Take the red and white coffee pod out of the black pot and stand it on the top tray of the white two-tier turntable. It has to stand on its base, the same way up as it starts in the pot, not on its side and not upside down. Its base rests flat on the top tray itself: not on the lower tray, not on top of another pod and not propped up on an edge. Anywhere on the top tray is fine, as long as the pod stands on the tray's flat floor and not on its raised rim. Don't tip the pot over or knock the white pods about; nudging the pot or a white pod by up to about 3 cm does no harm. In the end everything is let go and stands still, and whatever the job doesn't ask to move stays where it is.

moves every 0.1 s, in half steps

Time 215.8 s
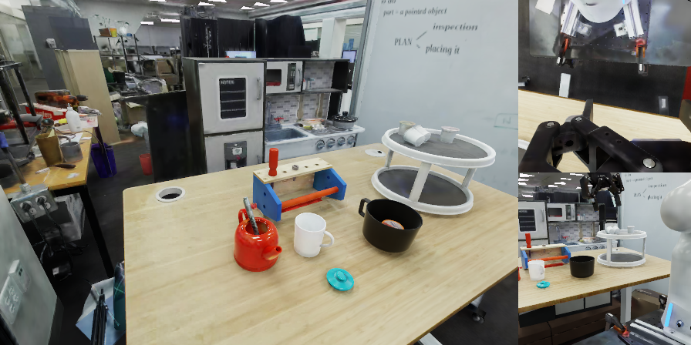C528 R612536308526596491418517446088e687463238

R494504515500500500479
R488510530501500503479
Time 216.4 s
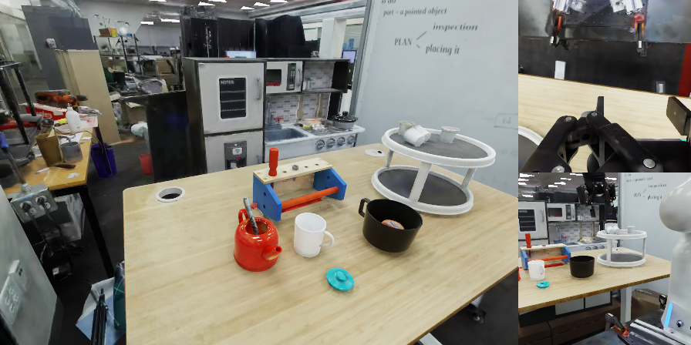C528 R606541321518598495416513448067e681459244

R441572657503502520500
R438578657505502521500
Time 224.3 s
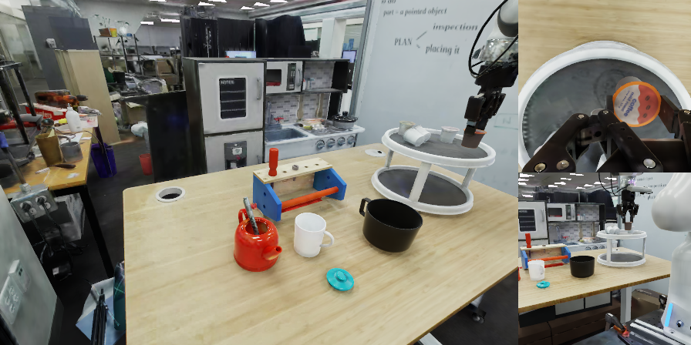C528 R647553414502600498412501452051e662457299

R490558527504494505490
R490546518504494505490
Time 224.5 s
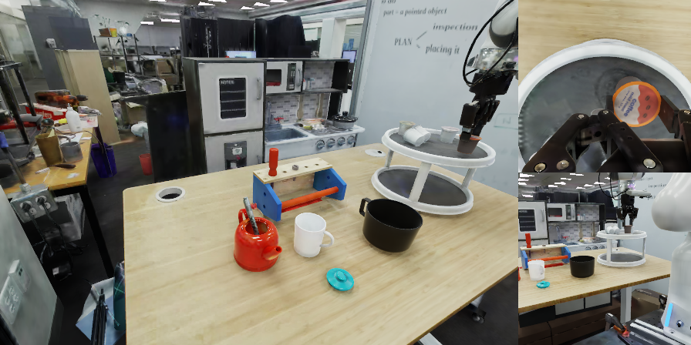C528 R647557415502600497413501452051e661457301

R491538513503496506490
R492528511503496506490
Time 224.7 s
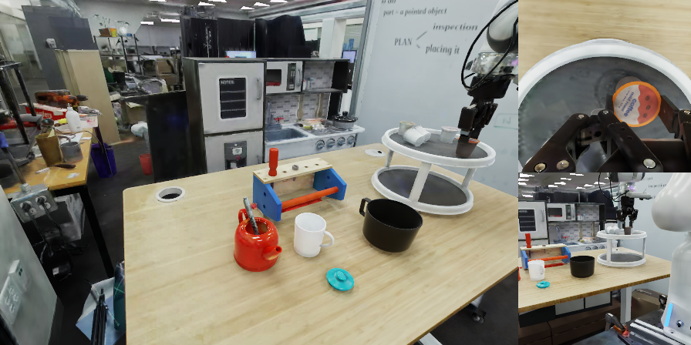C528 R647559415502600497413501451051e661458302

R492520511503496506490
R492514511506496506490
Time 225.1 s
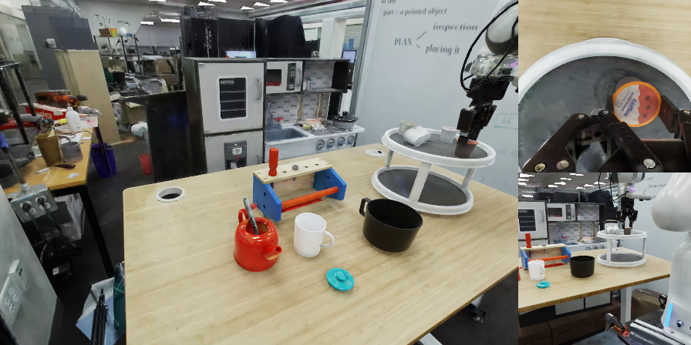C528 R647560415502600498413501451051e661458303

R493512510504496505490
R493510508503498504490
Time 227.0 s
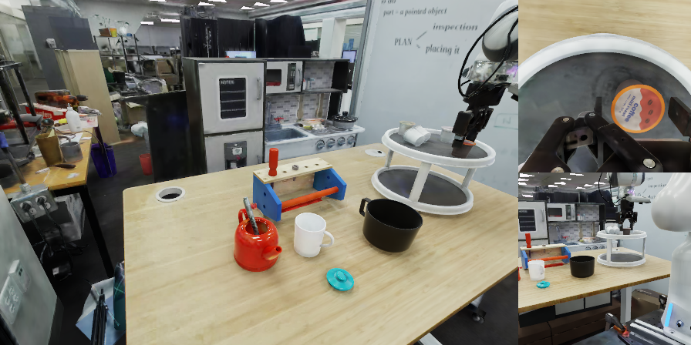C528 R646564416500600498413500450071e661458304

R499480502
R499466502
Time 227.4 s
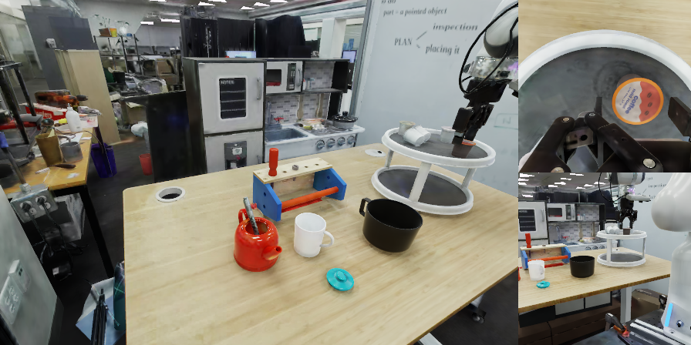C528 R646560417500600500413500450071e661458303

R501412494
R502396492
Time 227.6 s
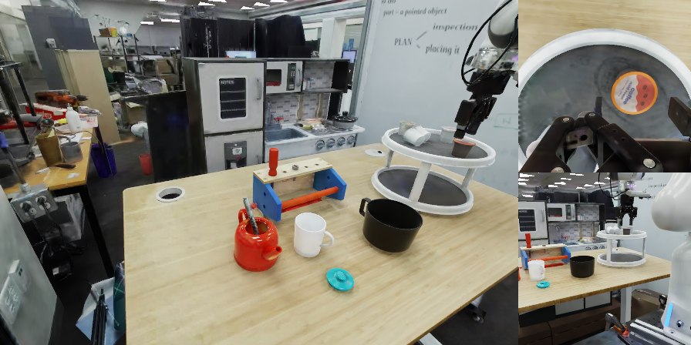C528 R646557417500600501413500450071e661458302

R503390490
R505406491
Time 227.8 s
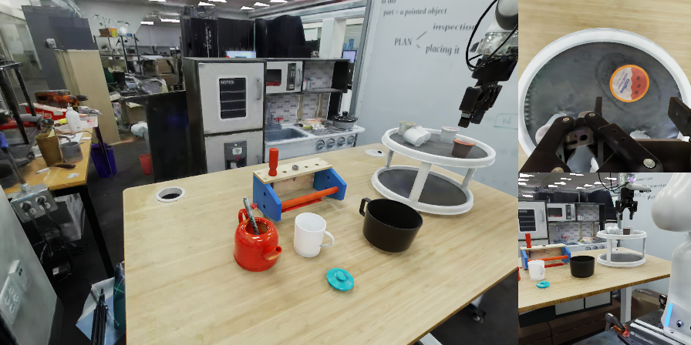C528 R646549417499600501413500450071e662457300

R505426491
R507458492
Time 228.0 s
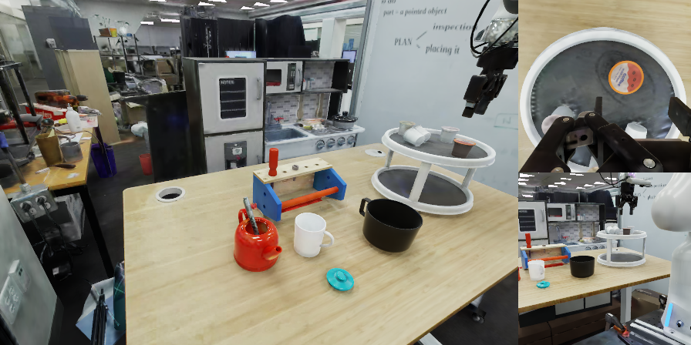C528 R645541417499600501414500450071e662456298

R507480492
R506494494
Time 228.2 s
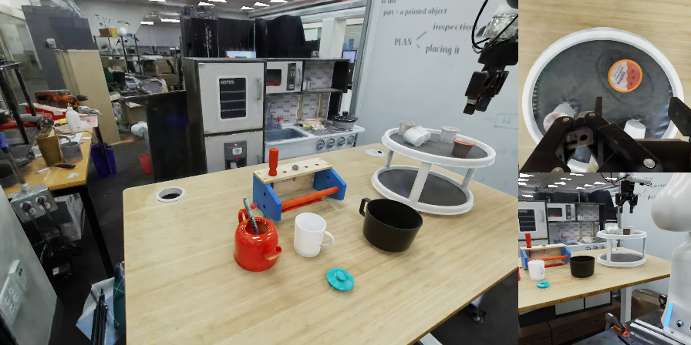C528 R645540417499600501414500450071e662456298

R508498493
R507498495
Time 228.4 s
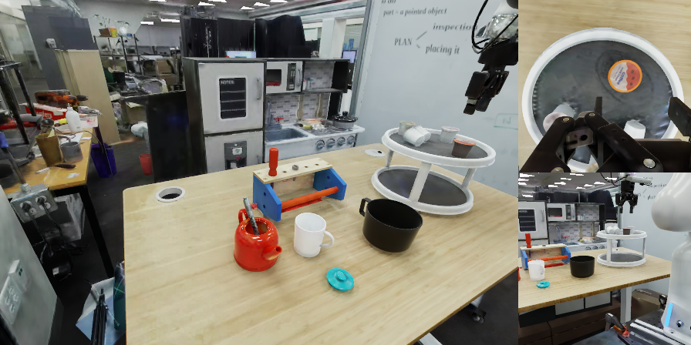C528 R645540417499600501414500450071e662456298

R507498495
R506496497
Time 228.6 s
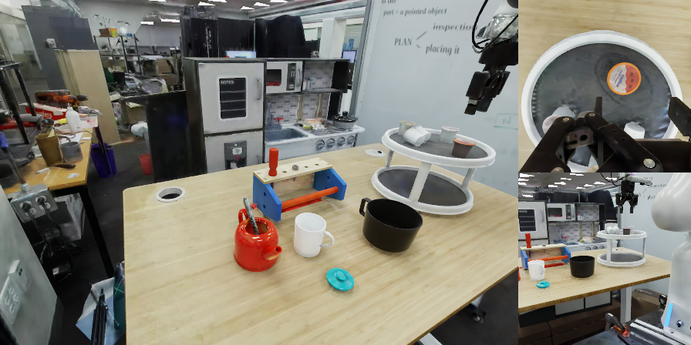C528 R646540416499600500414499450071e662456298

R504498500
R505498503
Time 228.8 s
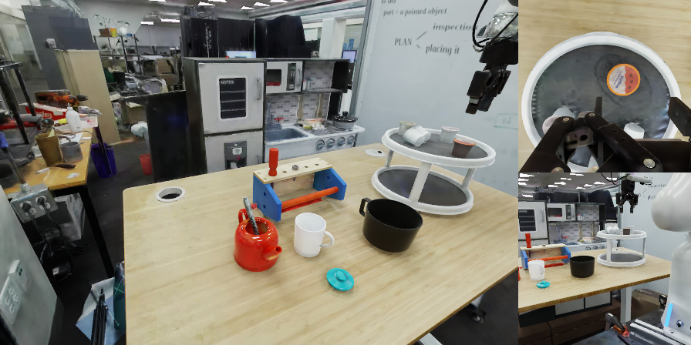C528 R646539416499600499413499450071e662456298

R504502505
R504502505
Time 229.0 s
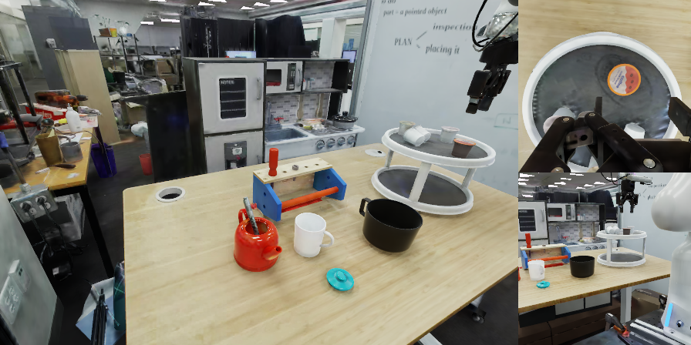C528 R646539416500600499414499450071e662456298

R503502504
hold
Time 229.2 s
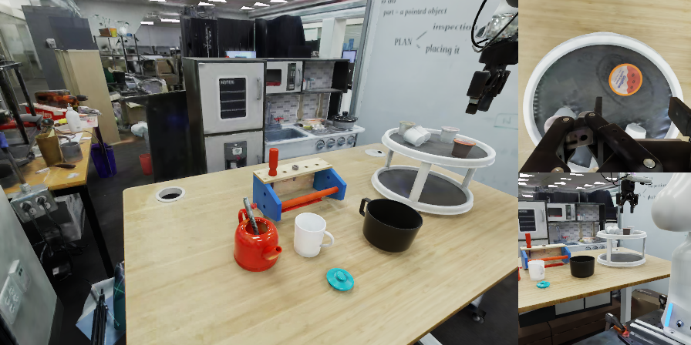C528 R646539416500600499414500450071e662456299

hold
hold
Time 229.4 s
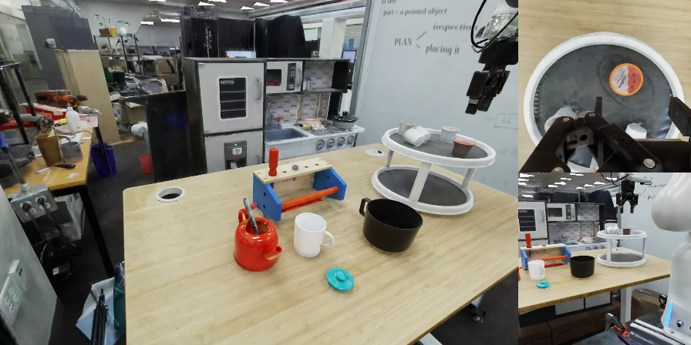C528 R646539417500600499414500450071e662456299

hold
hold
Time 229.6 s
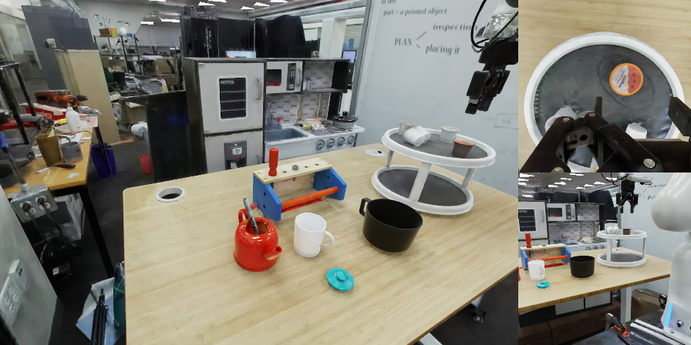C528 R646539417500600499413500450071e662456299

hold
hold
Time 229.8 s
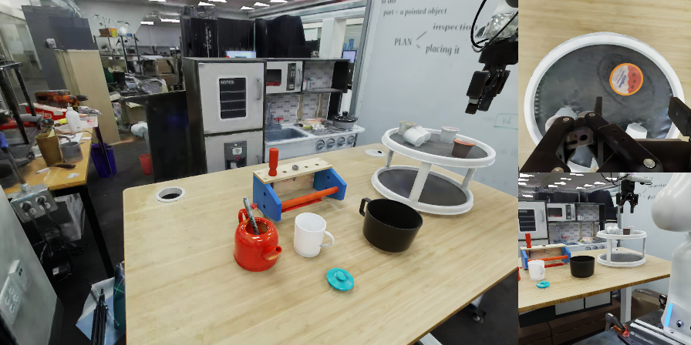C528 R646539417500600499413500450071e662456299

hold
hold
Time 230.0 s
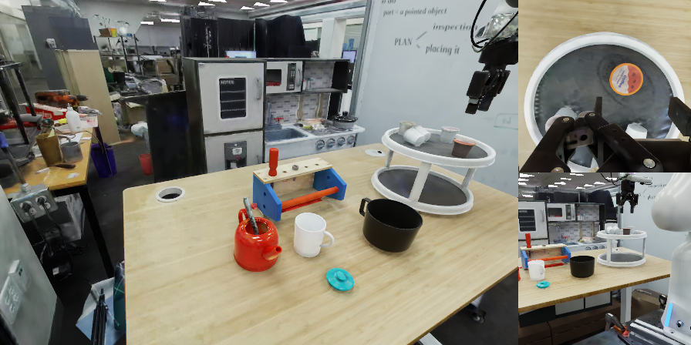C528 R646539417500600499413500450071e662456299

hold
hold
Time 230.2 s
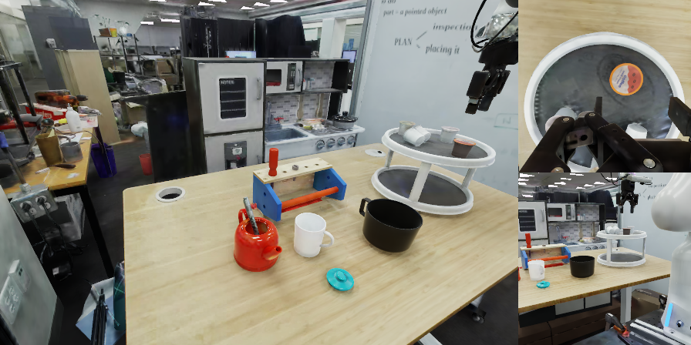C528 R646539417500600499413500450071e662456299

hold
hold
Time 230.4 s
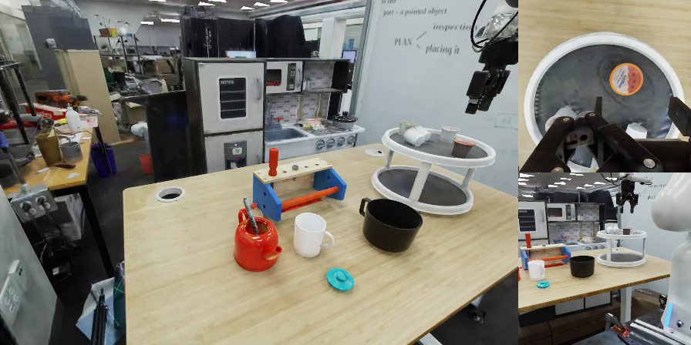C528 R646539417500600499413500450071e662456299

done
